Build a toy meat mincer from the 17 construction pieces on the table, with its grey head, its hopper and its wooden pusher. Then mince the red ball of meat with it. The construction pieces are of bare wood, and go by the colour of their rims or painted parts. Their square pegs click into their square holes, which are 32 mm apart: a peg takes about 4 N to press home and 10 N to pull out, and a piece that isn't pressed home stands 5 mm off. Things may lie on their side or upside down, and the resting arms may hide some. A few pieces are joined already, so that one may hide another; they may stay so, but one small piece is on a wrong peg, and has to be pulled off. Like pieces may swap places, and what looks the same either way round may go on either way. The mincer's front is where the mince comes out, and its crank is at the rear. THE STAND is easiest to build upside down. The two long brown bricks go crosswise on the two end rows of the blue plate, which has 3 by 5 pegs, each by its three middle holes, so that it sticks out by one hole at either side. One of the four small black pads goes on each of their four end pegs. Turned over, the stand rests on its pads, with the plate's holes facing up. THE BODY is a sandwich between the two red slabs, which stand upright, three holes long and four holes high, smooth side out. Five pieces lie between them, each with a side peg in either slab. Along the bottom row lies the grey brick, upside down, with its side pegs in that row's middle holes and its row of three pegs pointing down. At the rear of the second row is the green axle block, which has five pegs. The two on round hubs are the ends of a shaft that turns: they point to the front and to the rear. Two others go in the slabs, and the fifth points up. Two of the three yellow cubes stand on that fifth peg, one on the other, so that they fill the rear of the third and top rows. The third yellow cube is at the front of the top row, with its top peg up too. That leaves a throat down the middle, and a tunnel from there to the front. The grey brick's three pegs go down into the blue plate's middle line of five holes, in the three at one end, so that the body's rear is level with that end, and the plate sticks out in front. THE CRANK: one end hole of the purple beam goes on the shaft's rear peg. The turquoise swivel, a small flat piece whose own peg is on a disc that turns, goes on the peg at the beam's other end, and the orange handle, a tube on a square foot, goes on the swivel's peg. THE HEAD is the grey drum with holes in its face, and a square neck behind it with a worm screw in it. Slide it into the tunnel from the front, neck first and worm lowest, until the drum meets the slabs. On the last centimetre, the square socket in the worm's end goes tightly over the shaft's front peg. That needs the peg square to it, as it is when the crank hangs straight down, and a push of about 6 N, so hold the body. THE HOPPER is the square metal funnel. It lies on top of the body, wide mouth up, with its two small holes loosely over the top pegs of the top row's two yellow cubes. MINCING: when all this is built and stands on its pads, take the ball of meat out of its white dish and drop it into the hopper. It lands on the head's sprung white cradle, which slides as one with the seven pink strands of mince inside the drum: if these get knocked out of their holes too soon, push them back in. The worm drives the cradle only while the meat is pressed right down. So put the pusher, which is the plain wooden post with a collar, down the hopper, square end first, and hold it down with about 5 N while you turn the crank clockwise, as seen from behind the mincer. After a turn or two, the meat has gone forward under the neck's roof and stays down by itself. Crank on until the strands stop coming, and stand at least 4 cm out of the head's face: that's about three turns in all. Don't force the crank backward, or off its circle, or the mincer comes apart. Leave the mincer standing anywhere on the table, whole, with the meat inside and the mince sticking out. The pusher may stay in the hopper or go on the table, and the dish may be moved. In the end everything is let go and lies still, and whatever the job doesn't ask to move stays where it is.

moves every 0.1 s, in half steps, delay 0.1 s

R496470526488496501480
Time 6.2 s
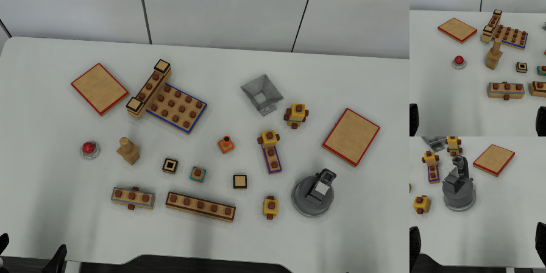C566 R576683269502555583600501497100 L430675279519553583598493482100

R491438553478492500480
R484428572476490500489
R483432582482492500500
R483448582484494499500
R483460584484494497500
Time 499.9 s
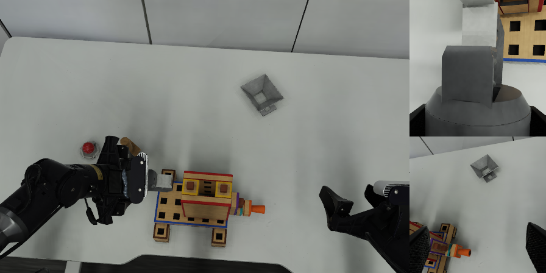C566 R561665302472557577594532510083 L465698313529591530495532405080

L508530481490500505490
L507528483490500505490
L507528483490500505490
L507528485490502505490
L505526486492502505490
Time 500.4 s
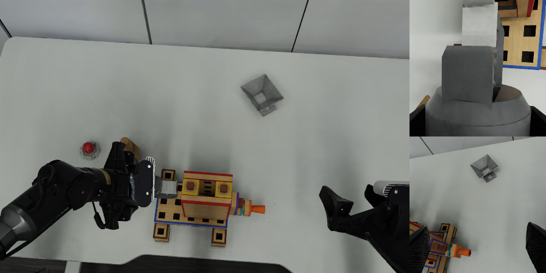C566 R561665302472557577594532510083 L467701311527593526496528404080

L501522488494502505490
L499516490
L497514492
L497514492
L497514492
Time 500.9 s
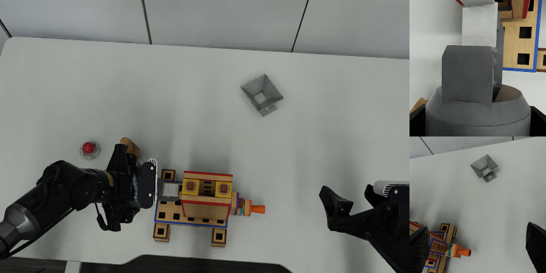C566 R561665302472557577594532510083 L467702310527593525495527404080

L497512494
L500508498
hold
hold
hold
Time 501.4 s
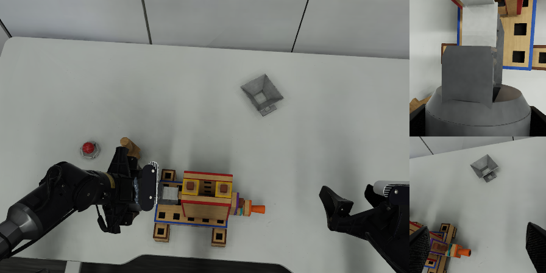C566 R561665302472557577594532510083 L467704309526594523494525403080

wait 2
R483500508498486496507
R463500515497472490507
R450500521497460486500
R439500517499452484500
R437502516499450484500
R435504514501450484500
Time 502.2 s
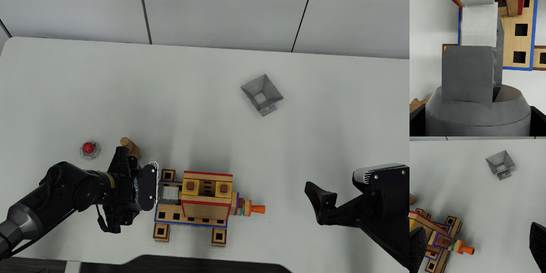C566 R554665306462560570592525529090 L467704309526594523494525403080

R433506512501450484500
R433506512501450486500
R430508508501450488500
R430508506503450488500
R428512502503450488500
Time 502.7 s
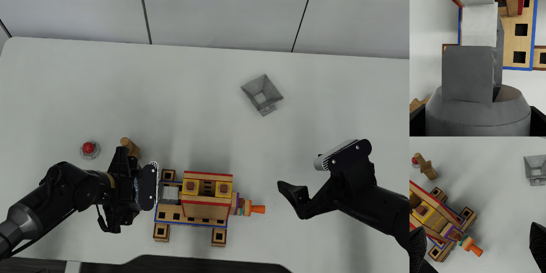C566 R541667310447565554580517558090 L467704309526594523494525403080

R428510500505450490500
R426512499505450492500
R425514497505450492500
R425514493505448492500
R423516491505448493500
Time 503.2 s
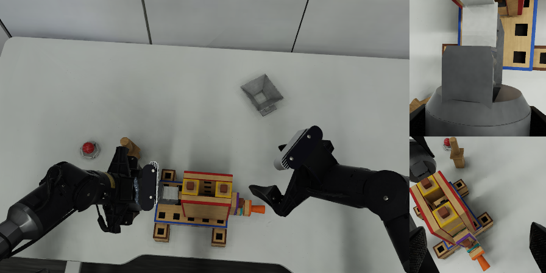C566 R525671311436568535555509583090 L467704309526594523494525403080

R423518487506448495500
R422518483508448495500
R424518479508450497500
R428518478508454497500
R446514479504464500500
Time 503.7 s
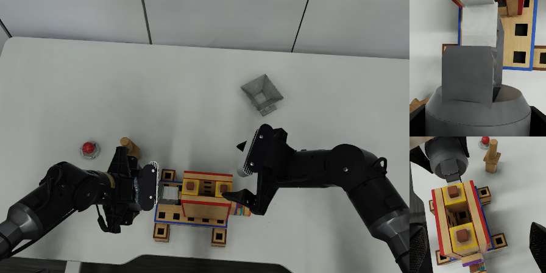C566 R511675310430569519528503596090 L467704309526594523494525403080

R460518481502474500500
R470520483500482500500
R475522484500486500500
R477520486500488500500
R481518488500490500500
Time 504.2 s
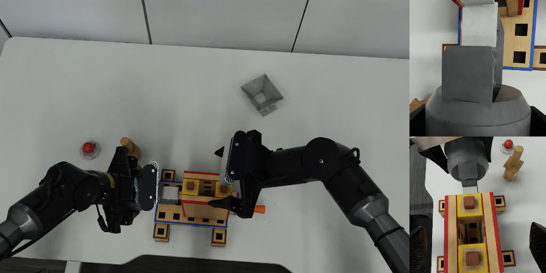C566 R504679308428569509513501599090 L467704309526594523494525403080

R485518489500492500500
R487518491500494500500
R487520489500494500500
R487520489500494500500
R489514489
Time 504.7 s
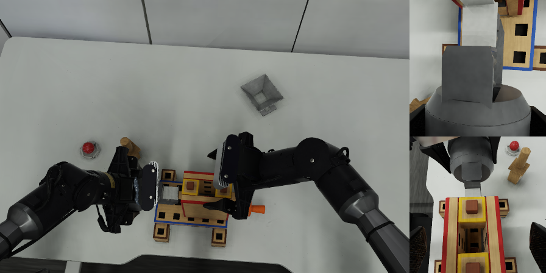C566 R502682308428569507509500600090 L467704309526594523494525403080

R493508491
R495504490
R497504490
R497504490
R497504490
R497504490
R499502494
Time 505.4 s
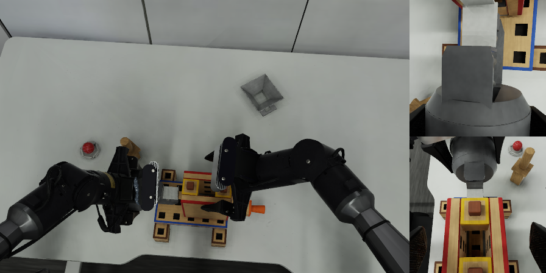C566 R501683307428569506508500600090 L467704309526594523494525403080

hold
hold
hold
R498514498
R498530500
R496538500
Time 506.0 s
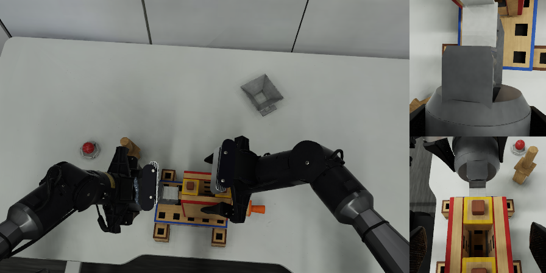C566 R501685307428569505508500600090 L467704309526594523494525403080

R496538502
R496532502
R498522502
R498518502
R498518502
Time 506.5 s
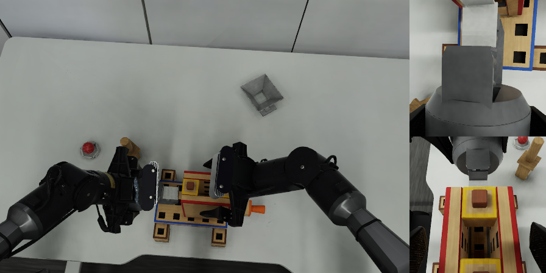C566 R500691306428569505508500600090 L467704309526594523494525403080

R498520502
R498520502
R498522502
R498516500
R498510500
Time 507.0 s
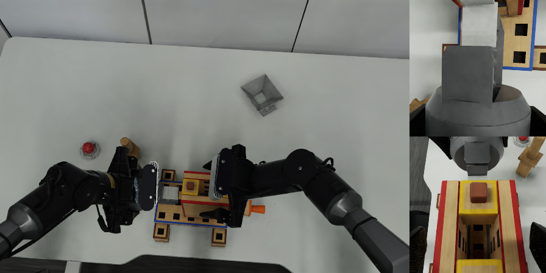C566 R500694307428569506508500600090 L467704309526594523494525403080

R498506500
hold
hold
R500504500498500500460
R500502500498500500460
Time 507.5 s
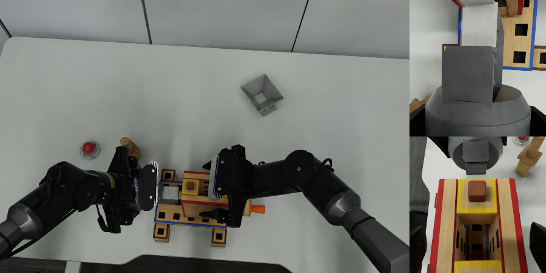C566 R500695307428569506508500600076 L467704309526594523494525403080

R500502500500500500460
R500500500500500500460
R500500502500500500460
R500500500500500500460
R500500500
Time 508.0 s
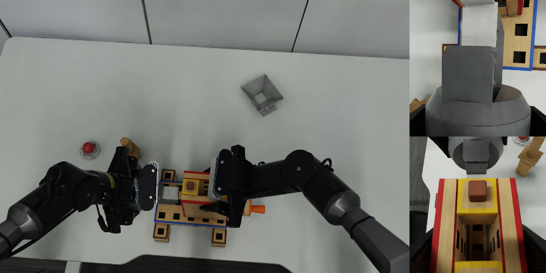C566 R500695307428569506508500600063 L467704309526594523494525403080

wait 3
L508502499
L516502501500500498490
L516502501
L516500503
L516496503
L516494505
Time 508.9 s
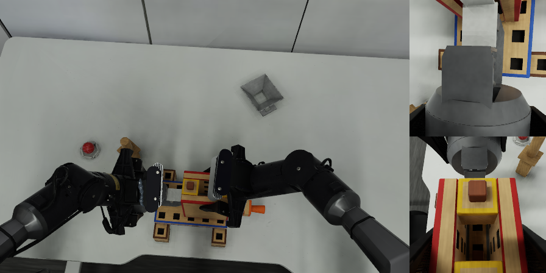C566 R500695307428569506508500600063 L469705308526594522494524403080

L519492506
L521492506
L520492504
L518492504
L518490504
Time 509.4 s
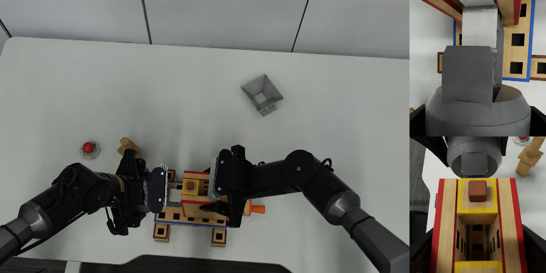C566 R500695307428569506508500600063 L470706308524594523493525403080

L518492504
L518492504501500494490
L518492504501500494490
L518492504501500494490
L518492504501500494490
L518492504501500494490
L508492505501500494490
L503492506501500494490
L497492506501500494490
L493492507501498494490
L488492505
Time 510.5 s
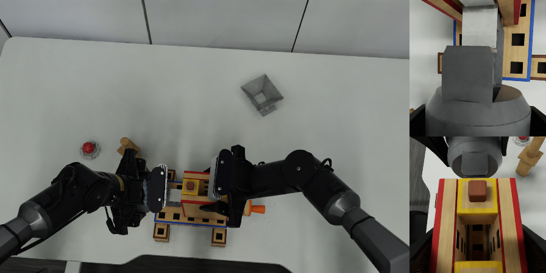C566 R500695307428569506508500600063 L470706309525594522493525403080

L484492503
L484492503
L490492503
L496492502
L498492500
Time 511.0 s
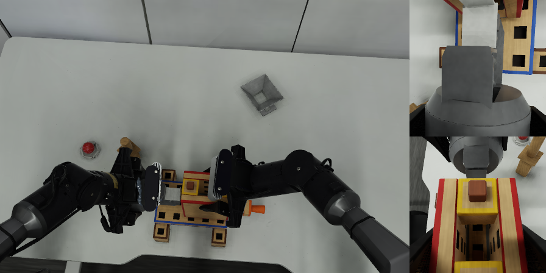C566 R500695307428569506508500600063 L468706309526594522493525403080

L498492500
L498492500
L498496500
hold
hold
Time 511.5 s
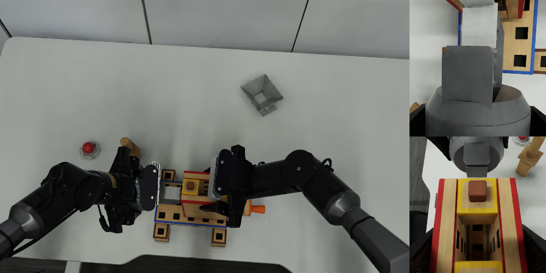C566 R500695307428569506508500600063 L468705309527594523494526404080

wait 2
L506498497
L510498497
L516498499
L520498498
L520498500
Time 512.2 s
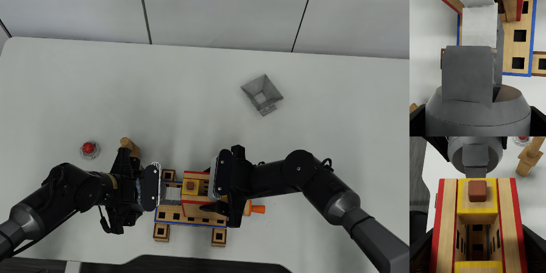C566 R500695307428569506508500600063 L469705309527594523495525403080

L520498504
L521500506
L521500506
L515498507
L511498507
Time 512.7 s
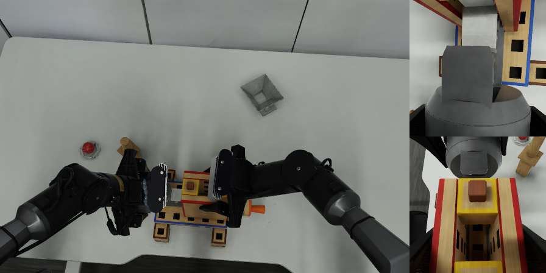C566 R500695307428569506508500600063 L472705308527594523495525403080

L508498505
L507498505
L507500505
L507500505
L507500505
L504500504
L502498504
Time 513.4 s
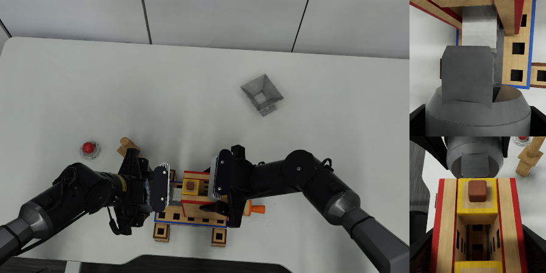C566 R500695307428569506508500600063 L472705309526594523494525403080

hold
hold
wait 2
L510504501
L520508500
L526506500
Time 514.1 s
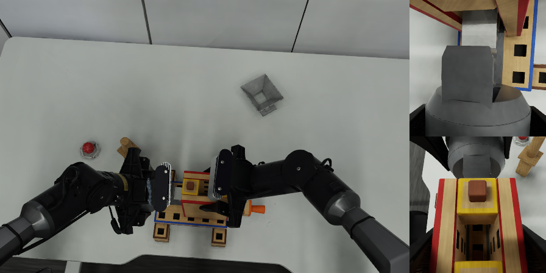C566 R500695307428569506508500600063 L474705309526594523494525403080

L526502500
L518502500
L516502499
L516502499
L514502499
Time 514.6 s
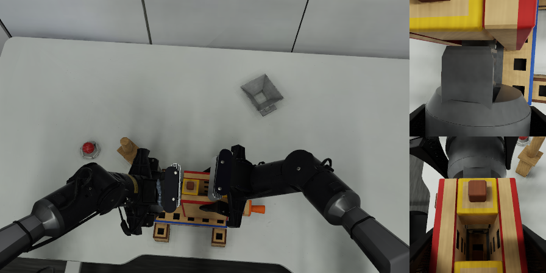C566 R500695307428569506508500600063 L477705309526594523494526404080

L514502501
L516502499
L516502499
L510502499
L504502500
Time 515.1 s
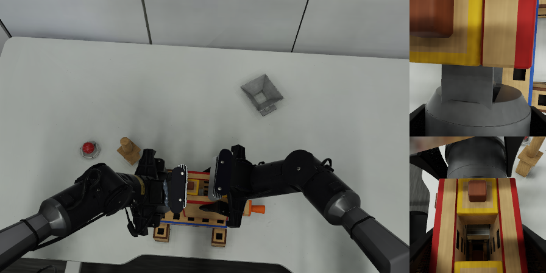C566 R500695307428569506508500600063 L480705308526594523494526404080

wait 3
L512498501500500496490
R498500498498500500490 L520496500
R496500496 L528492502501500492490
R494502497496500502490 L532490501501500490490
R493502495 L532486501503498490490
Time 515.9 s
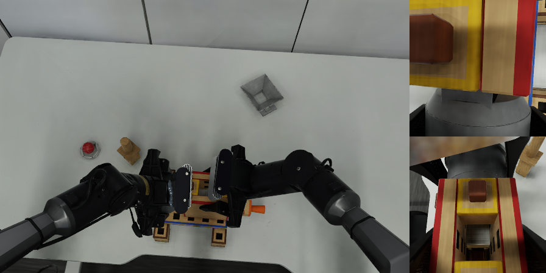C566 R500695307428569506508500600063 L483705308527593523494526404080

R492502495 L534482503503498488490
R491502493 L540480502503498486490
R489502491494500503490 L546478502505498484490
R487502491494500503490 L553474503504498482490
R487502491494500505490 L558472503504498480490
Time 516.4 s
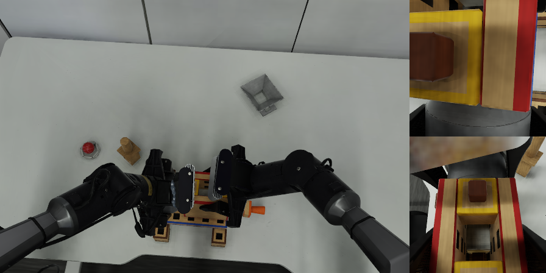C566 R500695307428569506508500600063 L484705308527593523494526404080

R487502489492500505490 L560472503506498477490
R485502489492500505490 L557470505506498477490
R485502489492500503490 L551470506506498479490
R487502489492500503490 L551470506506498479490
R487502489492500503490 L551470506506496477490
R485502489494500503490 L551470506506498477490
R485502489494500503490 L551470506506498479490
R487502489494500503490 L551470506506498479490
R487502489494500503490 L551470506506498477490
R487502489494500503490 L551470506506498479490
R496498496498500502490 L534480503505498486490
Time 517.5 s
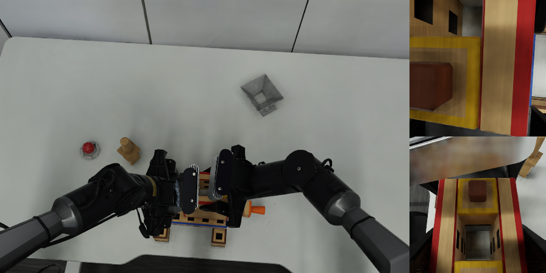C566 R500695307427568506508500600063 L485705308528593523494525403080

R504494504502500500490 L520488502503500492490
R502496502 L506496499502500498490
R500496502 L492502499500502502490
R500496502 L494502499500502502520
R502496502 L496502498500502502520
R502496502 L496502498500502502517
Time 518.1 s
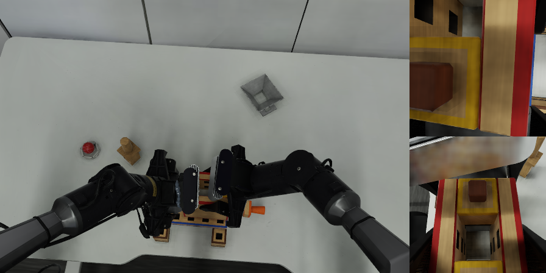C566 R500695307427568506508500600063 L486705308528593523494526404089

R500496502 L494502497
R500496502 L494502497
R500496502 L494502497
R500496502 L494502497
L489486493
L483470489
L475444488500498500500
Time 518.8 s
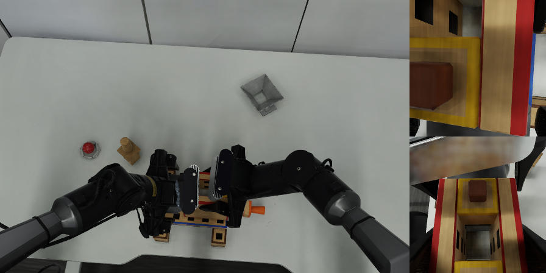C566 R500695307427568506508500600063 L485704308527594523493525404099

L467424491502494498500
L467426493502494498500
L457432510503484494500
L448438525505474490500
L449446531505472488500
